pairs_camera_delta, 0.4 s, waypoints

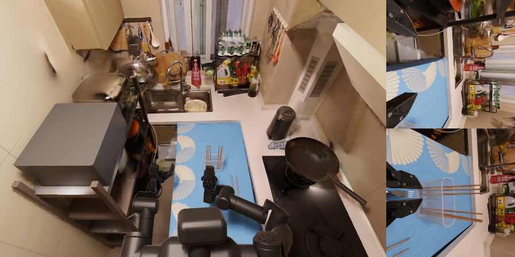R 111 277 1306, 8 -28 96, 100 5 -7, 21. L -181 213 1302, 17 -53 83, 98 10 -14, 108. Camera 1306, -3 -66 -75

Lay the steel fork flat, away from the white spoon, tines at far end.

R: position x=-4 y=+57 z=+14 rotation rx=-27.7 ry=-0.2 rz=+4.4 grip=+1
